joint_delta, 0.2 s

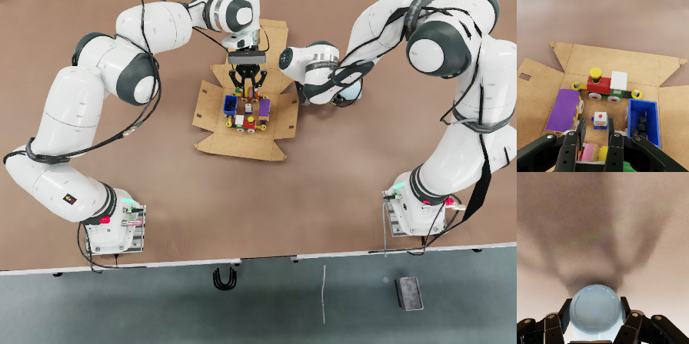R joints 25 32 17 -121 -46 113 -20, 406 -326 27, 7 -67 -74, 99 10 0, 64. L joints -39 54 -7 -68 -18 91 144, 384 30 89, -62 3 -79, 5 100 0, 31. Camera -255 16 1139, 31 0 -95, -6 -100 -1

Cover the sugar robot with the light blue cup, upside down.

R500500500500500500500460 L506506502538502461493499
